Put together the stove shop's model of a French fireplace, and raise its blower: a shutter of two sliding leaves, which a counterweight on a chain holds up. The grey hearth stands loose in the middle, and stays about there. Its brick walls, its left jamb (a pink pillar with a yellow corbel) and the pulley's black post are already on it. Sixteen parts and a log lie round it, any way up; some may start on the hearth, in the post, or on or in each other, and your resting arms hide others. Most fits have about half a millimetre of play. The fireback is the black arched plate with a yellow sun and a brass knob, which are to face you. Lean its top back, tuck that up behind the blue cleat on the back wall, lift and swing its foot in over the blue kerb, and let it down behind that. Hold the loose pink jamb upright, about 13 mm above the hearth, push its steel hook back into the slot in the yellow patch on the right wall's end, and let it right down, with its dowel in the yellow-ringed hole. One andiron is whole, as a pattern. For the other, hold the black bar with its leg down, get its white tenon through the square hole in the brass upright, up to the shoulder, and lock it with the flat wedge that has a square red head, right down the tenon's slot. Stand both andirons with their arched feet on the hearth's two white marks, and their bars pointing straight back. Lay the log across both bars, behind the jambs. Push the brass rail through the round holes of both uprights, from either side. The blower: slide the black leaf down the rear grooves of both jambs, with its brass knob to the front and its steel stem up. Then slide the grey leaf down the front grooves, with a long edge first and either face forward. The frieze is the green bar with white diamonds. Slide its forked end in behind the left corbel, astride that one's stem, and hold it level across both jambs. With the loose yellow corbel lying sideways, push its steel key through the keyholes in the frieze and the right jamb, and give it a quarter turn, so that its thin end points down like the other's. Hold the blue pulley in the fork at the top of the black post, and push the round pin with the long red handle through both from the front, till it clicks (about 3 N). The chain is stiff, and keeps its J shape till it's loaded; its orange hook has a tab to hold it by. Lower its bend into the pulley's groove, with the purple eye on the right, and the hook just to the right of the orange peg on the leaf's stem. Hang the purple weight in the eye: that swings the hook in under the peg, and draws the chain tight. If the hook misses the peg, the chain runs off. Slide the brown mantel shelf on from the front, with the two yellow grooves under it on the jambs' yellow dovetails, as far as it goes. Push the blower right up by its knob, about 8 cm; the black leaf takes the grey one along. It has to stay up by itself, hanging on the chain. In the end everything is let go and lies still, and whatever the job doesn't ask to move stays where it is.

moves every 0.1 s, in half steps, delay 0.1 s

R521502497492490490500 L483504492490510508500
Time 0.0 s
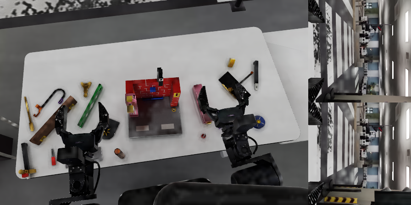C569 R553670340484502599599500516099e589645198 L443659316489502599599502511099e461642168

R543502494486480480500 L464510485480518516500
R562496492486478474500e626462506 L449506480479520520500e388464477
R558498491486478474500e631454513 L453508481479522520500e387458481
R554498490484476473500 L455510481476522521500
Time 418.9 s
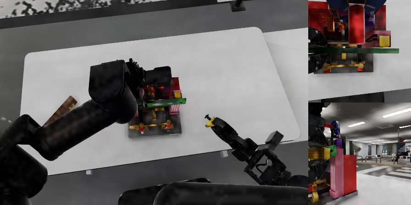C569 R552687307430500571500600499022e613636198 L490686322520598501507500400010e427622259

L500500500500500500490
L500500500
hold
hold
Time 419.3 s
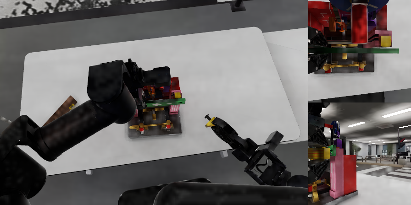C569 R552687307430500571500600499022e613636198 L490686322520598502507500400010e427622258

hold
L496500499
L490500498
L486500499500498502490
L484502498
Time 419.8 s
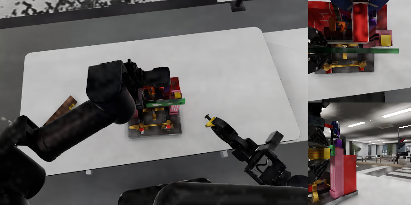C569 R552687307430500571500600499022e613636198 L489686322520598502506500400010e426622258

L490500498
L494500499
hold
hold
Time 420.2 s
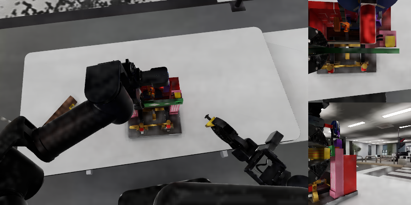C569 R552687307430500571500600499022e613636198 L488686322520598502507500400010e426622258

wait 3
L498500500497498503490
L498502500499498506490
L500502500499500506490
L502502500499500506490
L500500502
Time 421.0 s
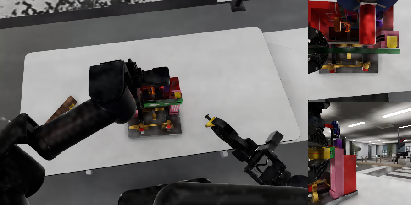C569 R552687307430500571500600499022e613636198 L487687322516599501508500400010e426621259

L498500501
hold
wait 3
R471506499507512498490
R443512499511524497490
